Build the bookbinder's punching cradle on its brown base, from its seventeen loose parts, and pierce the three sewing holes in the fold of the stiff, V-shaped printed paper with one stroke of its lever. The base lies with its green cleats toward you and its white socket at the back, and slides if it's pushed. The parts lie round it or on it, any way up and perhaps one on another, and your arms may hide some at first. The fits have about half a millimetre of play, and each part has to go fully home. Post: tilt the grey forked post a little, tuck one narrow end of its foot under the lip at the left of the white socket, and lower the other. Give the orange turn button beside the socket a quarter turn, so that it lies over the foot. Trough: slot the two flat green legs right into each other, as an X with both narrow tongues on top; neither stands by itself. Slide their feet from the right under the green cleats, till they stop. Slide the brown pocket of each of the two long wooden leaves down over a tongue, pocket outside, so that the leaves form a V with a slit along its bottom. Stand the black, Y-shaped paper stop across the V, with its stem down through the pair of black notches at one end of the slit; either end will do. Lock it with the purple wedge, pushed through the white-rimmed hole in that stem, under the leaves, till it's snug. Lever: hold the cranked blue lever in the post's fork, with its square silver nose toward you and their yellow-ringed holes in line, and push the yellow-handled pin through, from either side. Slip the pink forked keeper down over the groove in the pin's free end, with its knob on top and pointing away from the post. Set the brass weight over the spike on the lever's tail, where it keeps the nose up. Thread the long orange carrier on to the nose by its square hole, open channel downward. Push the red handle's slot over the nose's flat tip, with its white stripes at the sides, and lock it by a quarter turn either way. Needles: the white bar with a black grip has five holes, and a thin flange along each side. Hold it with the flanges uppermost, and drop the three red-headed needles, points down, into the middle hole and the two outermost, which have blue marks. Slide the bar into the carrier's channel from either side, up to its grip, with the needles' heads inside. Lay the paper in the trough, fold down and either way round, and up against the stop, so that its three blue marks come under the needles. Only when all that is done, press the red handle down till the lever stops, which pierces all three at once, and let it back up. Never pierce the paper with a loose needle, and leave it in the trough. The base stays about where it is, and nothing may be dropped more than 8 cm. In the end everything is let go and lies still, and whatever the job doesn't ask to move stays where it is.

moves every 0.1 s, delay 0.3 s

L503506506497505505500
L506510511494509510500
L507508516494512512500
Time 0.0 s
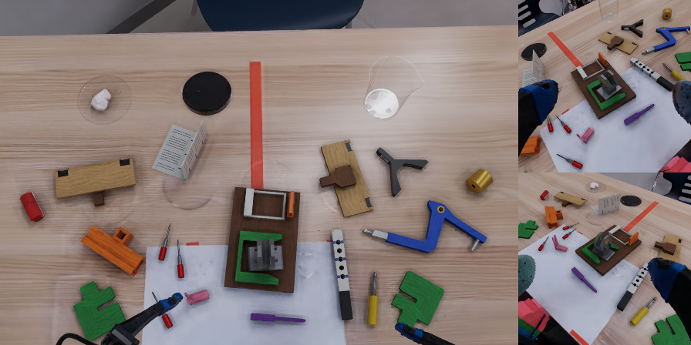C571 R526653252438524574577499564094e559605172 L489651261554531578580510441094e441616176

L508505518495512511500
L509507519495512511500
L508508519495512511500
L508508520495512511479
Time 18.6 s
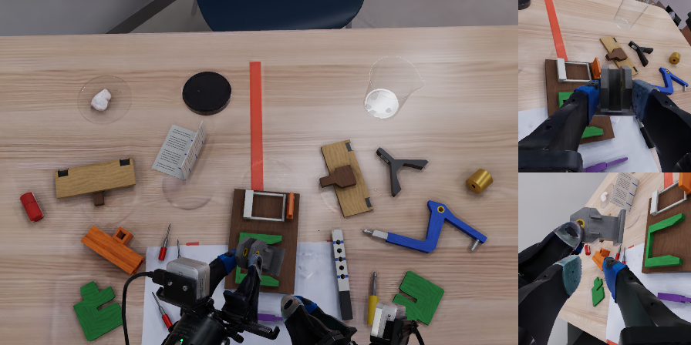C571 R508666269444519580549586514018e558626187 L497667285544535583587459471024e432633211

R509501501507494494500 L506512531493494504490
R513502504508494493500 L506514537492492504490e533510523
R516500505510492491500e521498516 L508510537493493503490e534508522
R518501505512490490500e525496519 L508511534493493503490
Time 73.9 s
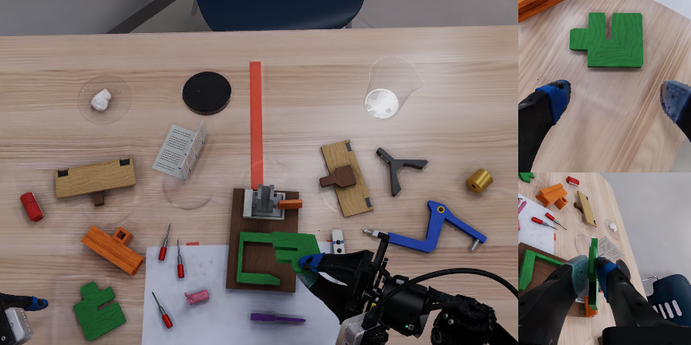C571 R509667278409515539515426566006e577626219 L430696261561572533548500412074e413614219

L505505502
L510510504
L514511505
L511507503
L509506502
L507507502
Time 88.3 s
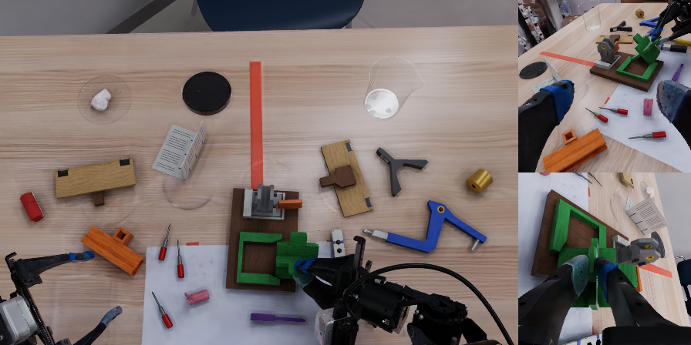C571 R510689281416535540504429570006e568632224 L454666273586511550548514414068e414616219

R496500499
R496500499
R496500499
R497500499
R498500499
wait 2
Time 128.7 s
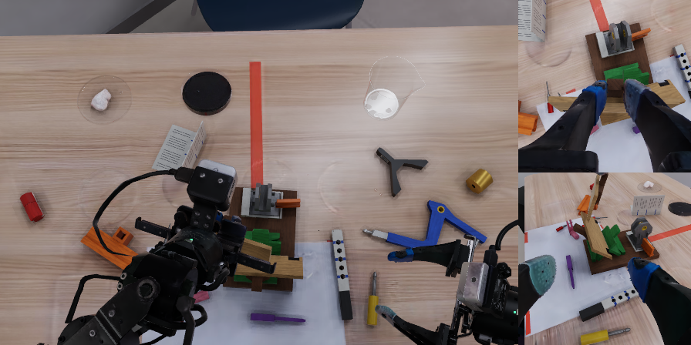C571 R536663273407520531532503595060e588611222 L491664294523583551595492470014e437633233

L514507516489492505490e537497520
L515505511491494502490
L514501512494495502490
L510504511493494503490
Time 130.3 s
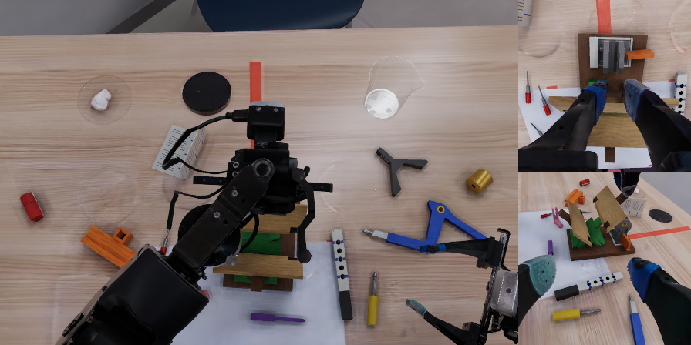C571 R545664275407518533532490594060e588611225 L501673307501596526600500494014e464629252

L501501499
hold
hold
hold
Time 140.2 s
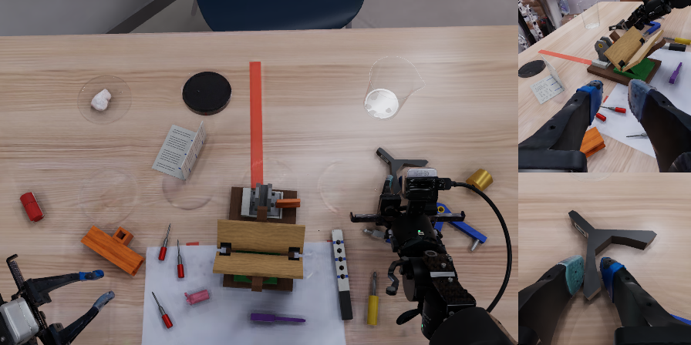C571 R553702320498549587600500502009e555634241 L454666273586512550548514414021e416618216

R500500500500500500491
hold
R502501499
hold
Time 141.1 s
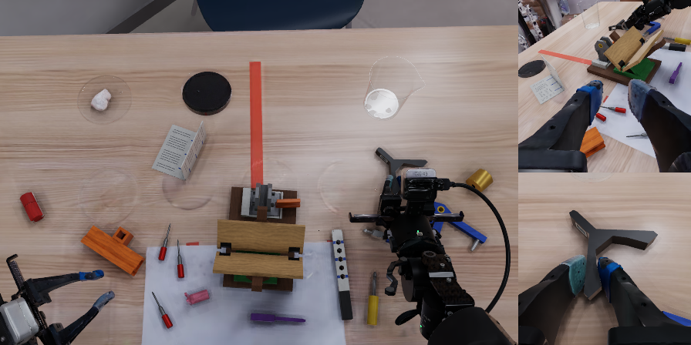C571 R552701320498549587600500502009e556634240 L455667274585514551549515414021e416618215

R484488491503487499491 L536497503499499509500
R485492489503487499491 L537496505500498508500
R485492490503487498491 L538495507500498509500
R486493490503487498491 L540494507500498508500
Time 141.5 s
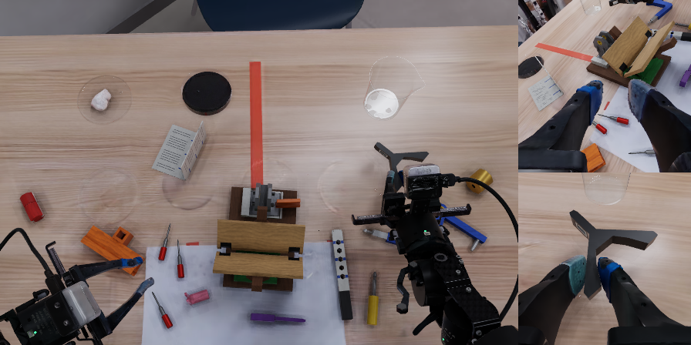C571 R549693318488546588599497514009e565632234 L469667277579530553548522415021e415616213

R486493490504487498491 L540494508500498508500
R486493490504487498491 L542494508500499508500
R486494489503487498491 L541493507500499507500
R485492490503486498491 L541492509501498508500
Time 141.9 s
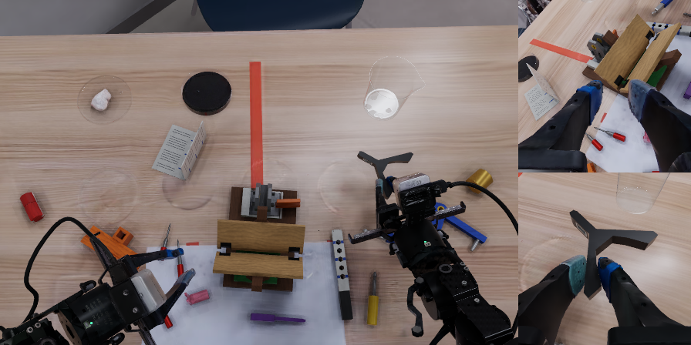C571 R544690315476542587595494530009e569630232 L480668280572542556549527417021e417619213

R484491490504485498491 L542493509501498509500
R487492492504488498491 L537491508501499505500
R485491491504487498491 L531495510501500502500
R482488489505483497491 L525504513501500502500
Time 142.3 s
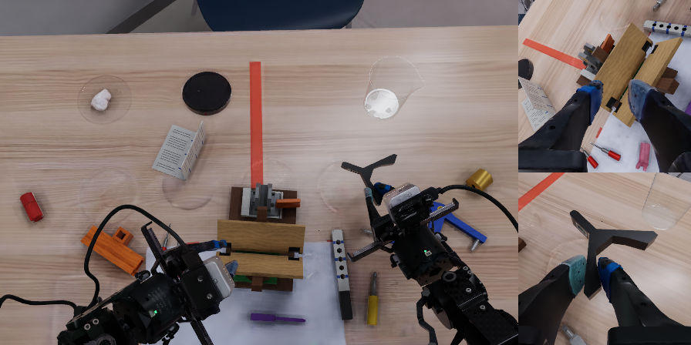C571 R538687310458538582586489549009e572628231 L495669283560556557546534418021e425628217

R479486488506481497491 L516504509
R480486488506481497491 L508500504
R479487488505481497491 L502499501
R480487488505481497491
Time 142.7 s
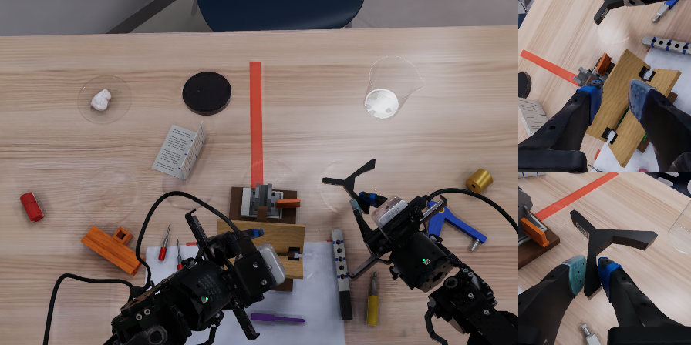C571 R531683305442535574573482566009e575626232 L504669287559557557545535418021e432633221

R480486488506481498491
R482487489506482498491e502497504
R489492494504489498491
R491492496503491499491
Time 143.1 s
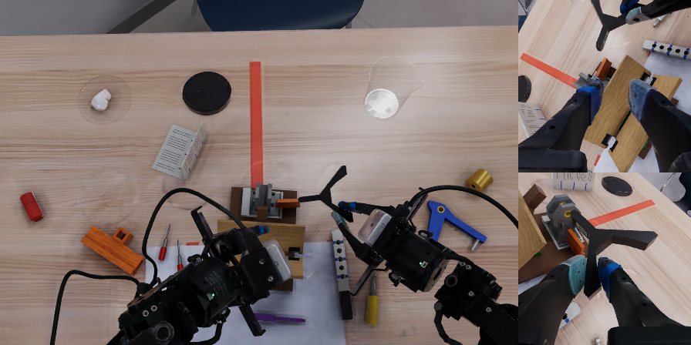C571 R522679299426533558552474581009e576624233 L505668287559557558545536418021e434634222

R489491495503490499491
R489491495503490499491
R492493495503492499491
R496496498502496499491
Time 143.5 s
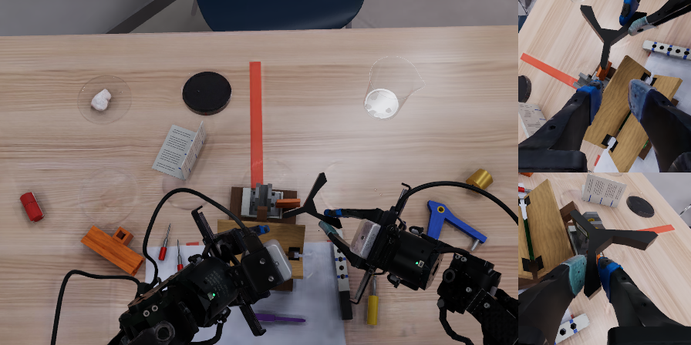C571 R518677296419533548539470587009e577623234 L505668287559557558545536418021e434634222

R499495498501497500491
R501495496501496499491
R501495496502496499491
R503495497
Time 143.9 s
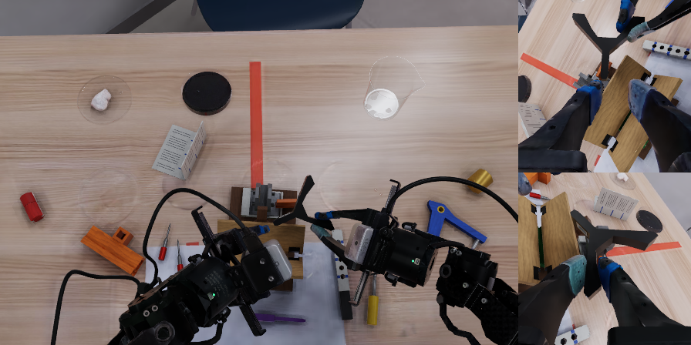C571 R516675294415532541530467589009e577622236 L505668287559557558545536418021e434634222

R505496497
R505497498500500500491
R502498499
hold
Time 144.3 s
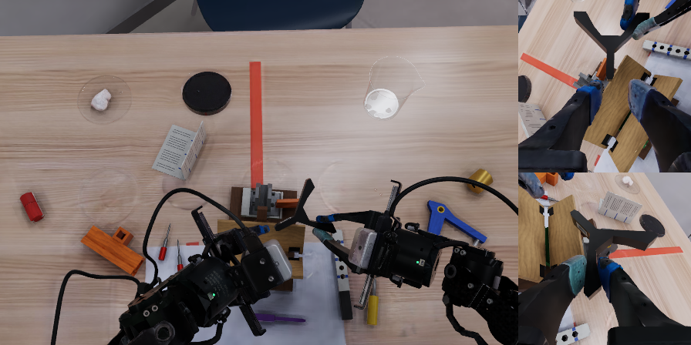C571 R516674293414532539527465590009e578621236 L505668287559557558545536418021e434634222

hold
hold
L505503505
L509506509499502500500
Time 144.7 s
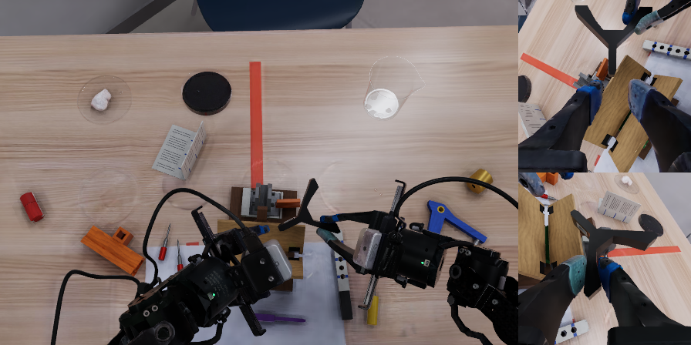C571 R517673293414532539527465590009e579620235 L505668287559557558545536418021e434634222

L511506510
L509503510
L509503507
L508503506
L507503505
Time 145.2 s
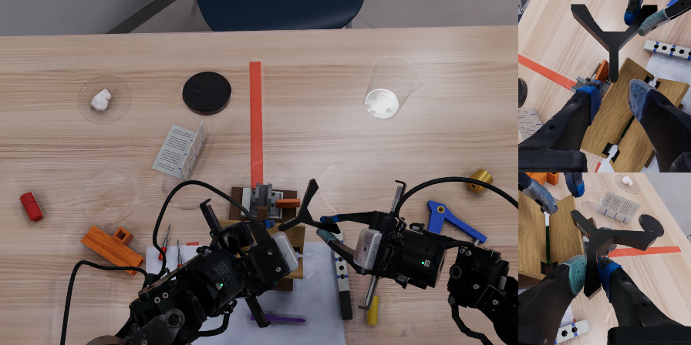C571 R517673293414532538527465590009e579620235 L507672290559558556544535417021e437635225

L504500504
L504500504
L505502505
L504502503
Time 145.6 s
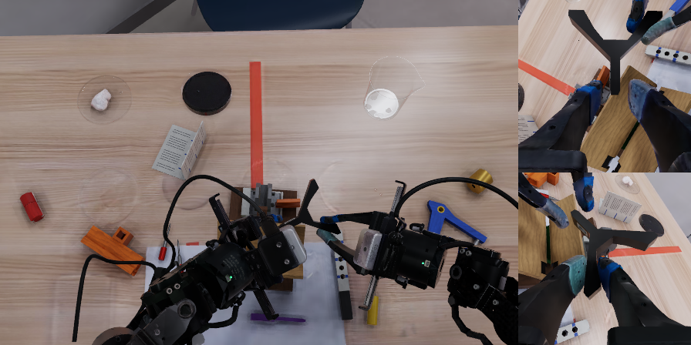C571 R517673293414532538527465590009e579620235 L509673292559558556544535417021e439636226

L503500502
L502499501
L501498500501501500479
L501498500501501500479
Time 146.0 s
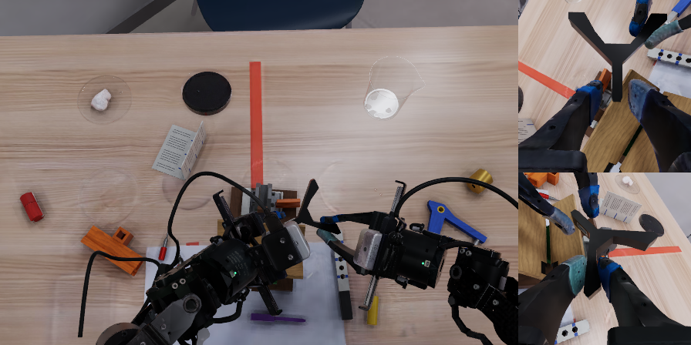C571 R517673293414532538527465590009e579620235 L510674293559558556544535417021e440636227

L501499500501500500492
L500499501501500500493
L500499500500500500493
L500499500500500500493
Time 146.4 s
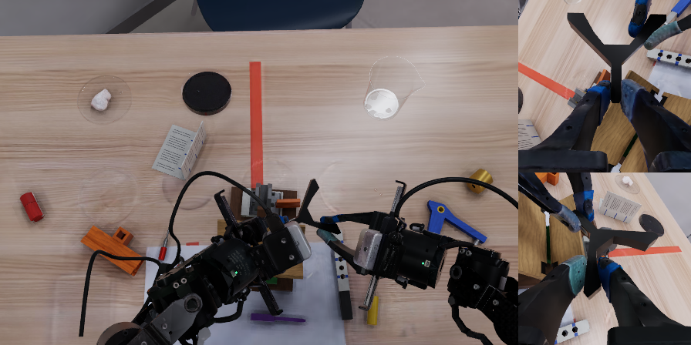C571 R517673293413532538527465590009e579620235 L510674293559558556544535417008e440636227

hold
hold
hold
hold
R500500501500500500514
R500500501500500500514
R500500500500500500511
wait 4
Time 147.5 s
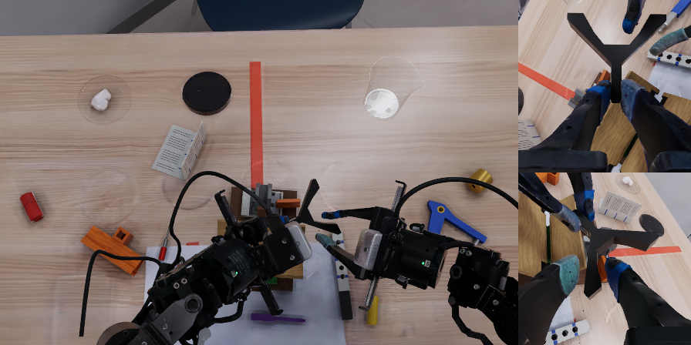C571 R517673293413532538527465590021e580620235 L510674293559558556544535417008e440636227

R507492497
R515485494
R526483493498501501500
R531484493497502502500
R521491495
R508494495494504504500
R500493493489507509500
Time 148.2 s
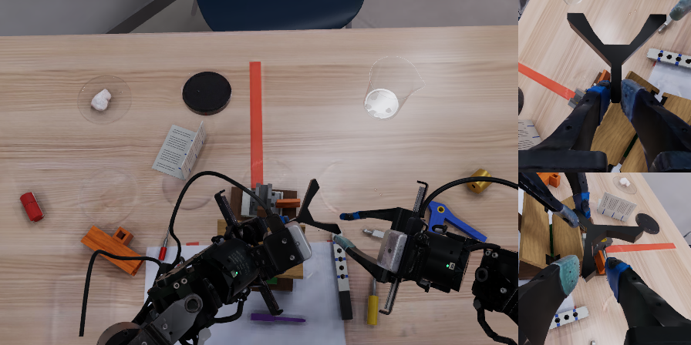C571 R524668291413532538528467590021e584616233 L510674293559558556544535417008e440636227

R501492491487509510500 L500496498504506495493
R501493491487509509500 L501492496507511490493
R498493490487508510500 L496495496508513491493
R498492490486508510500 L495496496508513491493
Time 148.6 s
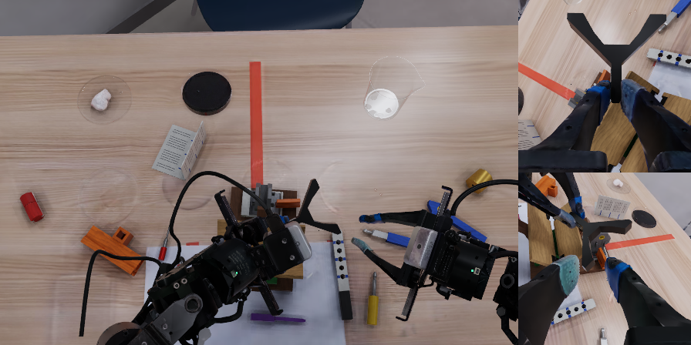C571 R529664289414528543539482590021e587612229 L512672293564553556543536417008e439636228

R499492491486509510506 L496494496508513490493
R499492491487508510506 L496494497508513491493
R499493491487508509500 L497495497509513491493
R499493491487509509500 L498494498509513490493
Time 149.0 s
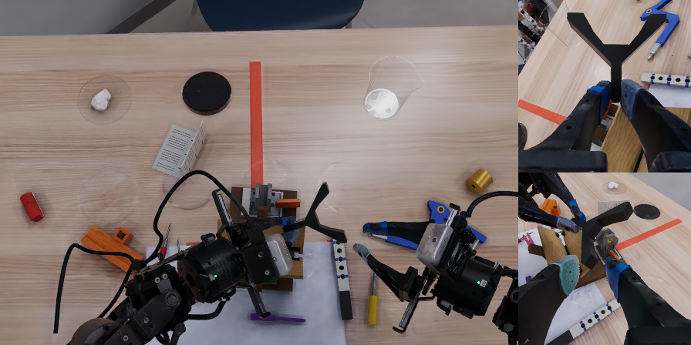C571 R528661286416525548550503586023e588609226 L512668291579537549534540415008e436634229

R498492491487509510500 L498493498509512490493
R498493490486508510500 L499491499509512490493
R499493490486508509500 L501490498509513489493
R499492491487509509500 L502490498509513489493
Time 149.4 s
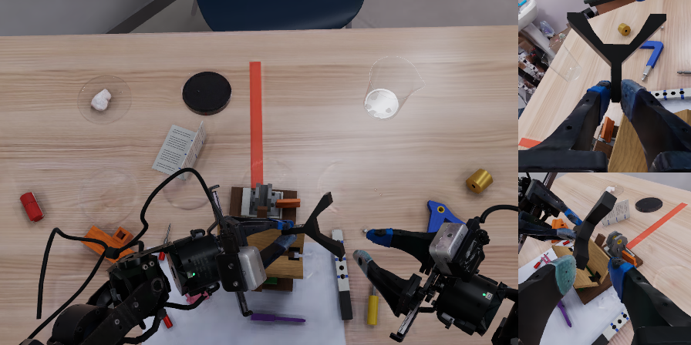C571 R528657283419523554559526577027e590606224 L511665289592518535524546415008e435633232

R497493491487509509500 L501495501505507494493
R494494491486508510500 L502499503
R492497495491504506500
R491500499497501502500
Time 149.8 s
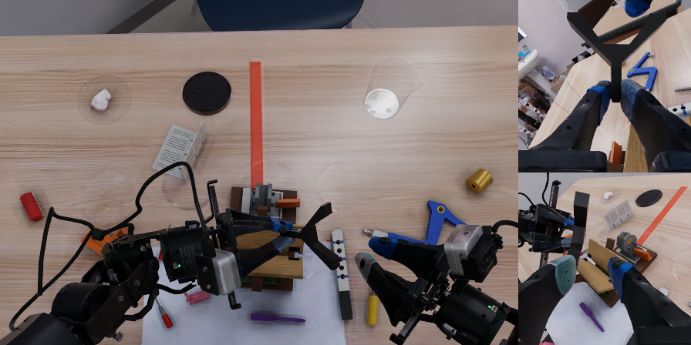C571 R528653281424522561563550560027e592602222 L511661287598501520516554417008e438632238

R492501502
R491500502
R491500503499501501500
R491499504
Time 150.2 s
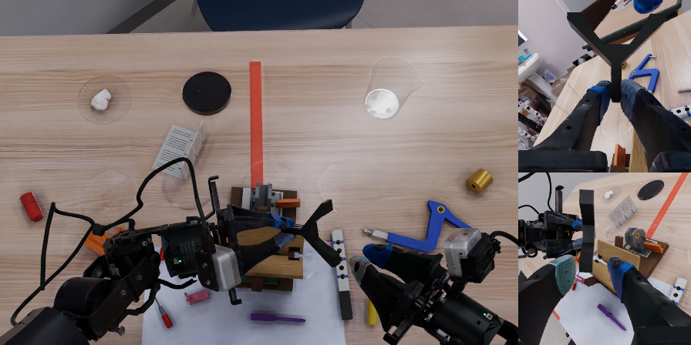C571 R526653280426524562563557553027e592601221 L511661288598501520516554417008e438632239

R492499503
R495499502
R498499501e499504496
hold
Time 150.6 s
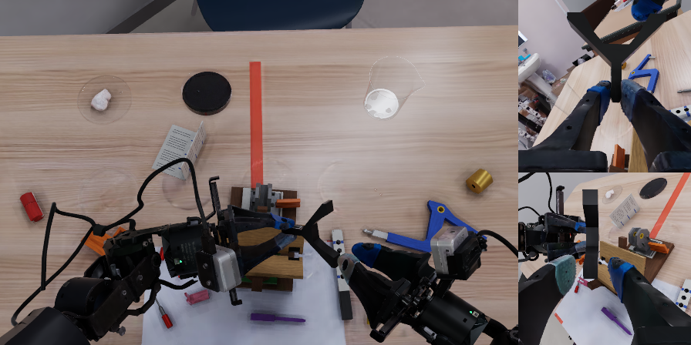C571 R523653281426524563563558552027e591604222 L512661288598500520516554417008e438632239

hold
R497500498
hold
hold
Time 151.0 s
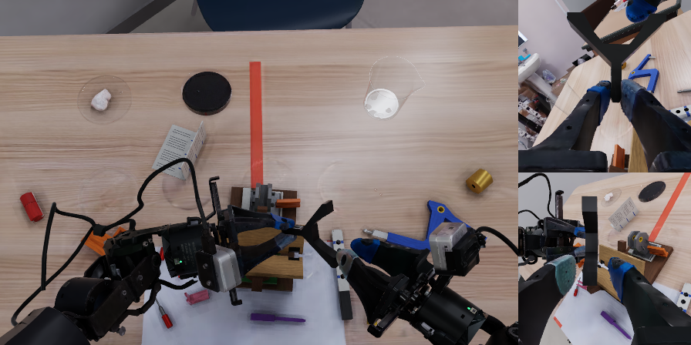C571 R522653281426524563563558551027e591605221 L512661288598500520516554417008e438632239

hold
hold
hold
hold
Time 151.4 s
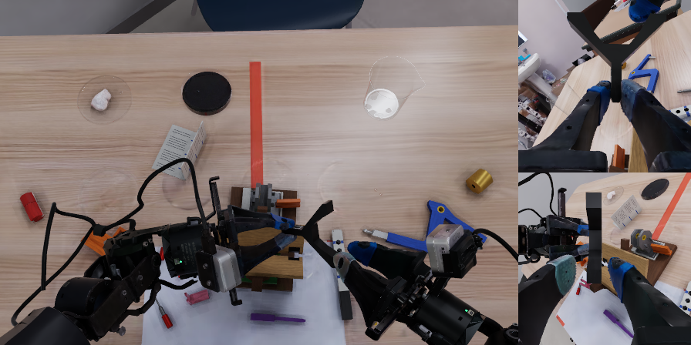C571 R522653281426524563562559552027e591605221 L512661288598500520516554417008e438632239

R495503504
R490505508
R489505509
R494503510
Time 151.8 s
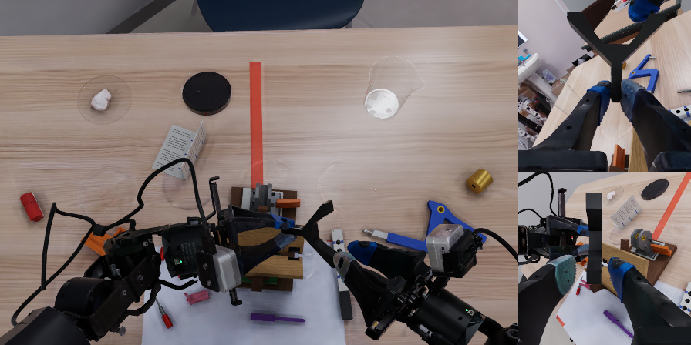C571 R521653281426524563562559551027e591605221 L512661288598500520516554417008e438632239

R495503508
R497503508
R497502507
R499502506
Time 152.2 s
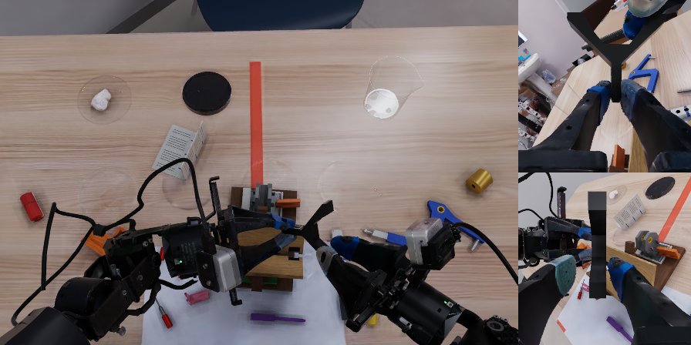C571 R517654283425524562562560551027e589610222 L512661288598500520516554417008e438632239

R498502505e496508498
R497503506e495509498
R499502504
R501503502
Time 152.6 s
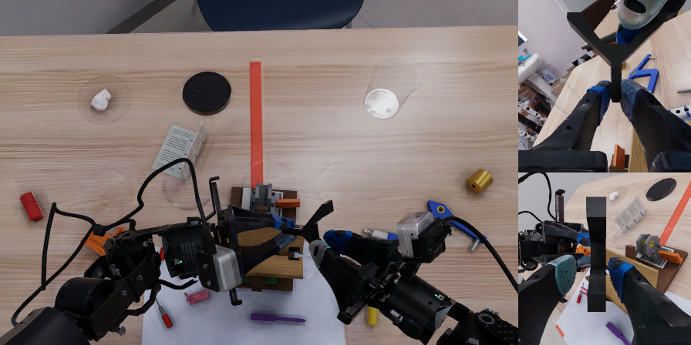C571 R515655285425523562562559552027e587612222 L512661288598500520516554417008e438632239

R502502502
R502502501501500499479
R502502501501500499479
R502501501500500500489
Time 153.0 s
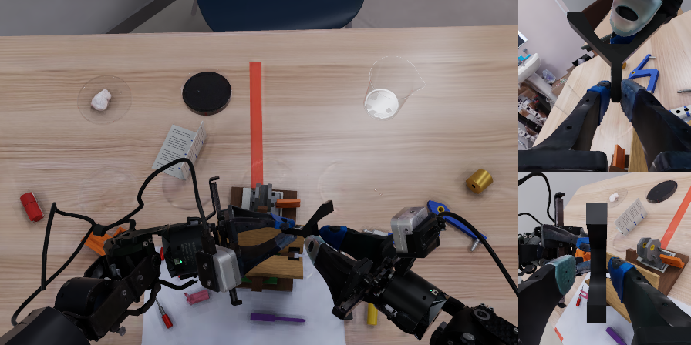C571 R514655286425523562562559552027e586614222 L512661288598500520516554417008e438632239

R500500500500500500494
R500500500500500500494
R500500500500500500494
hold
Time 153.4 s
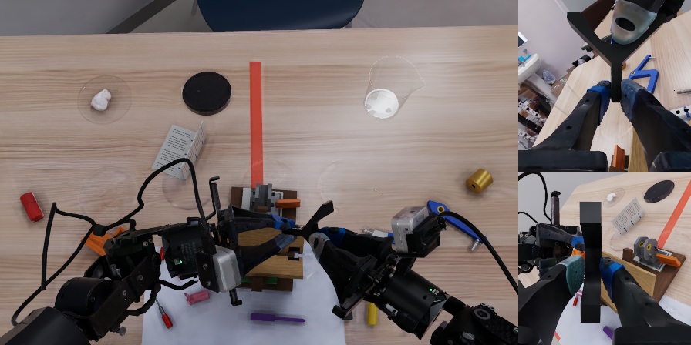C571 R514656287426524563563558552013e586614222 L512661288598500519516554417008e438632239

hold
hold
hold
L500500500500500500514
L500500500500500500512
L500500500500500500509
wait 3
L488499497
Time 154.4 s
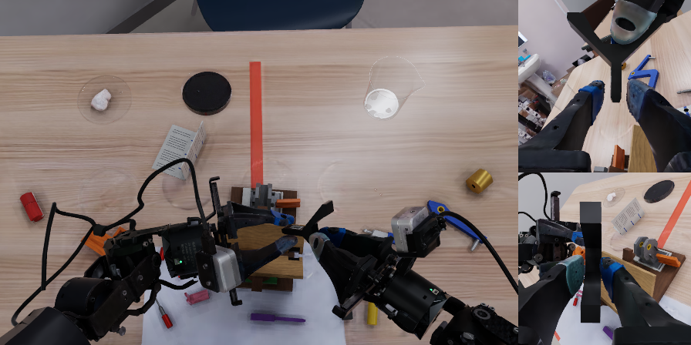C571 R514656287426524563563558552013e586614222 L512661288598500519516554417019e438632239

L476499495
R500505500496503496490 L464502493497497500500
R500510499492506493490 L460505493493494500500
R498507498492505494490 L466506492493495500500
R497506498492505494490 L467507491492495500500
R497506499492505494490 L464505491491494500500
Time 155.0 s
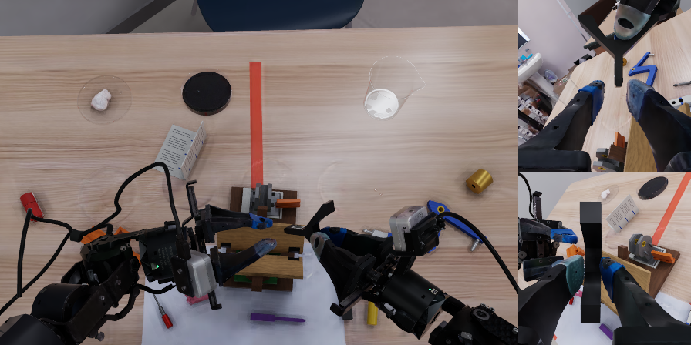C571 R515657287429529564567557548013e586614222 L503660286598500521518553417019e433630236

R495505499492505494490e493511495 L461506490490493500500
R495506500492506493490e491514494 L460507489490492500500
R496506500493506494490 L460507488490492500500
R497507499492505494490 L461507488490493500500
